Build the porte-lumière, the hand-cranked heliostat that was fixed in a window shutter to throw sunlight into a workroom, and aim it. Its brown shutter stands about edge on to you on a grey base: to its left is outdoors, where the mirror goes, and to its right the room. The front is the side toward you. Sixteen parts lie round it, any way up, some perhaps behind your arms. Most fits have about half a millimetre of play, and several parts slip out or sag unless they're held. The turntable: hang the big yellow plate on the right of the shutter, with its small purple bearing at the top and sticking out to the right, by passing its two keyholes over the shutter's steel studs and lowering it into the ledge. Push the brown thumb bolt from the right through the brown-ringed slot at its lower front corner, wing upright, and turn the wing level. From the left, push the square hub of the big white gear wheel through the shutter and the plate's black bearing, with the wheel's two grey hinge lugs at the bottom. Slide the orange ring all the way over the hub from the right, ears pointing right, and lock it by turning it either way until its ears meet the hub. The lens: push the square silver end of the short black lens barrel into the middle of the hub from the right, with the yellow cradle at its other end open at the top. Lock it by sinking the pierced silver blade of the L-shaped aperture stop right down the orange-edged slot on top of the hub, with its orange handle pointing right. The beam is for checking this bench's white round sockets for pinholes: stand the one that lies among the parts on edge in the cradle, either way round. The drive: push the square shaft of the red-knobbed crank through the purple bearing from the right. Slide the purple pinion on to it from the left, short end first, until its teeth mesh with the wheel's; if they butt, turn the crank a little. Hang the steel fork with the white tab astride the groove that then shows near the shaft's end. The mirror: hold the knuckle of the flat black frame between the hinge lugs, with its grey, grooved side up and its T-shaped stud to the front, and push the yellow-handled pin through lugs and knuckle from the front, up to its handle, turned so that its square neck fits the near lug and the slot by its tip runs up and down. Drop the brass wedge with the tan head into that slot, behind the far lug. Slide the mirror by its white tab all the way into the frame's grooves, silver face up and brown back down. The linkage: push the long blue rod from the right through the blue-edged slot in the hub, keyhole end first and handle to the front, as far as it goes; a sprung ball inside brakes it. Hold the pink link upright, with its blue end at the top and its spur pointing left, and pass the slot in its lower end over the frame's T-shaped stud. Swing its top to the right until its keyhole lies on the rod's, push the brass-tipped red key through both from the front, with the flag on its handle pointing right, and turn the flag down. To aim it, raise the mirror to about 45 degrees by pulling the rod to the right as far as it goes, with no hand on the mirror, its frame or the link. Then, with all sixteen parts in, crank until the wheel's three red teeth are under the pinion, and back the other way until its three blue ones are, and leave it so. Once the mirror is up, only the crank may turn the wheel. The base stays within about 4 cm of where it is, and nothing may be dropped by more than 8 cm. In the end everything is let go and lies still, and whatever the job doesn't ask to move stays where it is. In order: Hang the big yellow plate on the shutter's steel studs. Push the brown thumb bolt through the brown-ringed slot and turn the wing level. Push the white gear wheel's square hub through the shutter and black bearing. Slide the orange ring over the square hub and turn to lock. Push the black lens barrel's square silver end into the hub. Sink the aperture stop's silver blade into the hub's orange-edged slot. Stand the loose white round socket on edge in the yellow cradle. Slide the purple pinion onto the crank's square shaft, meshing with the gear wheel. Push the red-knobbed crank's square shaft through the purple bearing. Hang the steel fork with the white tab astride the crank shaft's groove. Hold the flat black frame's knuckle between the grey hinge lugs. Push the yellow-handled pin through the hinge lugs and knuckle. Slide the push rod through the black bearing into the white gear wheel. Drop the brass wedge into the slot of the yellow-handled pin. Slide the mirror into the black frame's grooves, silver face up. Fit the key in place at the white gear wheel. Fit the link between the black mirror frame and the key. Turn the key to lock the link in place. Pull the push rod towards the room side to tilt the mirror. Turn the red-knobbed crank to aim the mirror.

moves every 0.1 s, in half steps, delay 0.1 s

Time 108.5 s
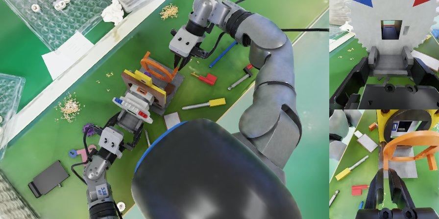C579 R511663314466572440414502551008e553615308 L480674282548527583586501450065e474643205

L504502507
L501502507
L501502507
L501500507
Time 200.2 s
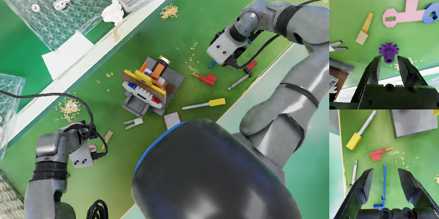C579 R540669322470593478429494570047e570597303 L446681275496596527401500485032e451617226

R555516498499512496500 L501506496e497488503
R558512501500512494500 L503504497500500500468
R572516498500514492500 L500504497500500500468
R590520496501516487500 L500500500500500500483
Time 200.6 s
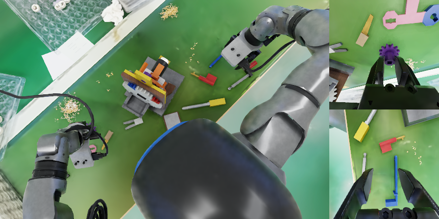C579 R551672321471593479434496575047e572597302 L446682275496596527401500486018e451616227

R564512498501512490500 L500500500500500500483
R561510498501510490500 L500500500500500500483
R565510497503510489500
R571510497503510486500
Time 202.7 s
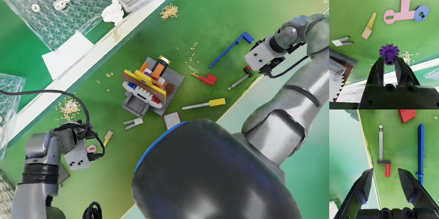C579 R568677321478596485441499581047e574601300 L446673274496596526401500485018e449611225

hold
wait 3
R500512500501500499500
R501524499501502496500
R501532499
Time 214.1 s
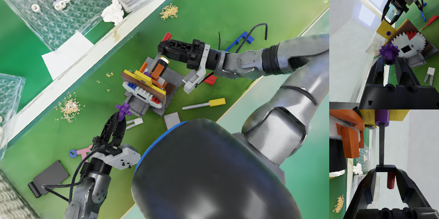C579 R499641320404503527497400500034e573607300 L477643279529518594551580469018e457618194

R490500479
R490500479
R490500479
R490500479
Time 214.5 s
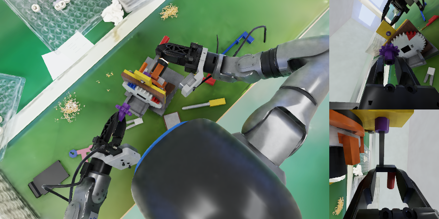C579 R498641318404503527497400499034e573608300 L477643279529518594551580469018e457618194

R488500477
R488500477
R490500476
R488500475
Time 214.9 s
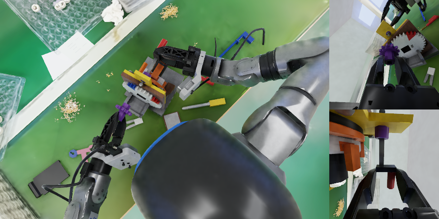C579 R496641316404503527497400499034e573609300 L477643279529518594551580469018e457618194

R490500476
R488500475
R487500473
R488500475499494501490
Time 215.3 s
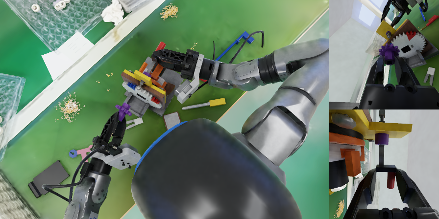C579 R495641314404503528497400499034e573610300 L477643279529518594551580469018e457618194

R500500500500500500490
R500500500
hold
hold
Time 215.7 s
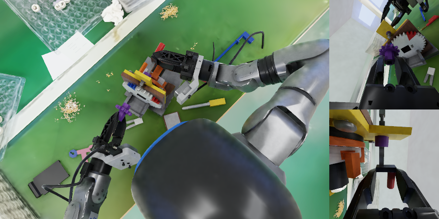C579 R495641314404503528496400499034e573610300 L477643279529518594551580469018e457618194

hold
R494500492
R493500487
R493500487
R500498477
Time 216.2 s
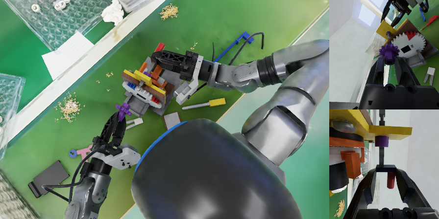C579 R495641314404503529496400499034e573610300 L477643279529518594551580469018e457618194

R507498470499494501490
R510496470499490501490
R503498469499492501490
R490502465497494503490
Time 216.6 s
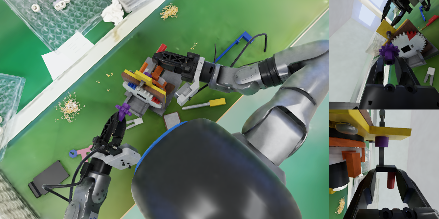C579 R496641313405504530495400498034e573610299 L477643279529518594551580469018e457618194

R480506469494494506490
R478506465492490506490
R486506466493492504490
R494504475499494501490
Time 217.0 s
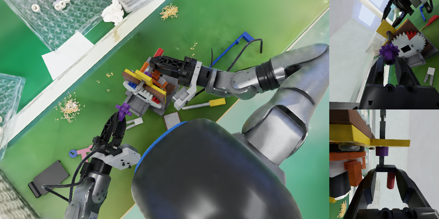C579 R494641311405502530498400500034e573613299 L477643279529518594551580469018e457618194

R495502470497492500490
R497502466497492500490
R498502470497494500490
R495504468497494500490
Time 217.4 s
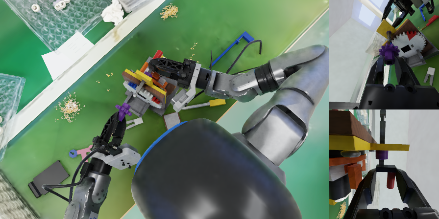C579 R494641309405502530498400499034e573614299 L477643279529518594551580469018e457618194

R491506463496494501490
R490506468496496501490
R494506475
R497506480
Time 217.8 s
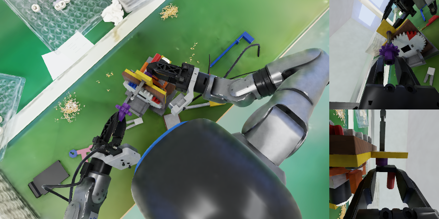C579 R492641307405500530499400499034e572616298 L477643279529518594551580469018e457618194

R498506482499494499490
R500506483499494499490
R500506483497494497490
R500506483496496499490
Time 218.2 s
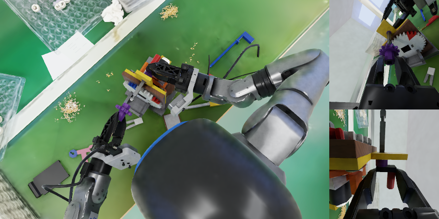C579 R492641307405500530499400499034e572616298 L477643279529518594551580469018e457618194

R498504484
R498502487
R500502489
R500502489
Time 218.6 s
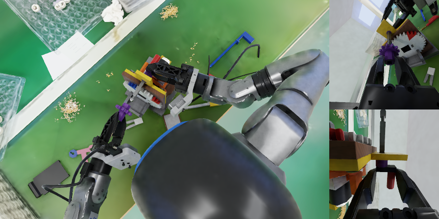C579 R492641307405501530499400498034e572616298 L477643279529518594551580469018e457618194

R498502490493496493490
R498502490489496483490
R498504490483496478490
R500506489480496478490
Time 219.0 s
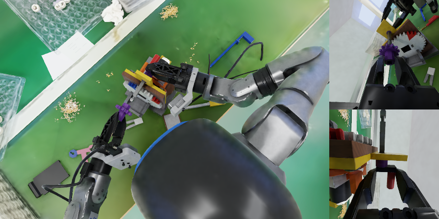C579 R492641307405507530493400500034e572614299 L477643279529518594551580469018e457618194

R498506490479498476490
R498506490479498476490
R498506490479498476490
R498506490480498478490
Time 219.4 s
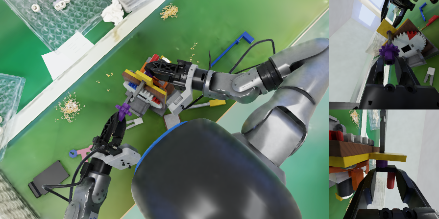C579 R492642307407523528479403508034e572609300 L477643279529518594551580469018e457618194

R498504490480498478490
R498504490480498475490
R498504490480498475490
R500504492481498476490
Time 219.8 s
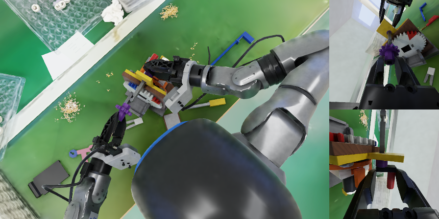C579 R492642307411538526466408517034e571605302 L477643279529518594551580469018e457618194

R500504492480498478490
R500504492481498476490
R500504492481500476490e493496504
R500502492481500476490e493500504
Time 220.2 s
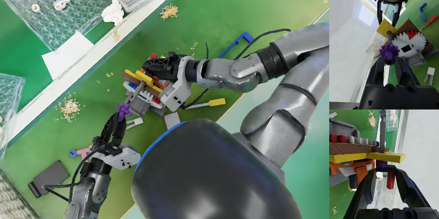C579 R492642307417551522454415525034e570602303 L477643279529518594551580469018e457618194

R500500492486500483490
R500500492491498492490
R500500492494498497490
R498500490
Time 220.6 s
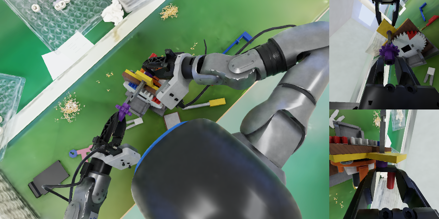C579 R492643307422559520447420530034e569602304 L477643279529518594551580469018e457618194

R499500493
R499500493
R500500492
R500500492
R497500492
R496500493
R496500493
R496500493
R496500493
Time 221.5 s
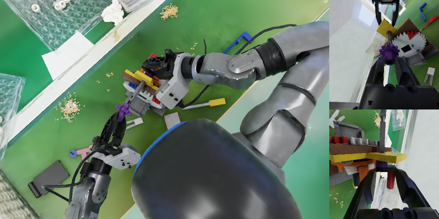C579 R492643307422560520447421530034e569602304 L477643279529518594551580469018e457618194

R496500493
R496500493
R496500493
R496500493
R496500493
R496500493 L501500501503504500490
R497500492 L504502501504506501490
R497500492 L503504503506506503490
R496500493 L503502503506508503490
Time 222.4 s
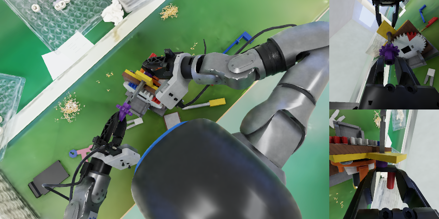C579 R492643307422560520447421530034e569602304 L477643279531516594552580469018e457619195

R497500492 L503500503504506501490
R497500492
R496500493
R497500492
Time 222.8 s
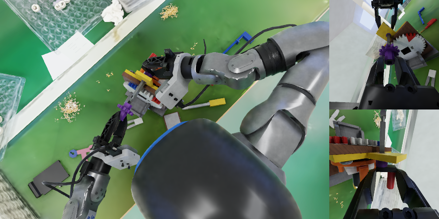C579 R492643307422560520447421530034e569602304 L478643279533514593551581469018e457619195

R499500493
R497500492
R497500492
R499500493
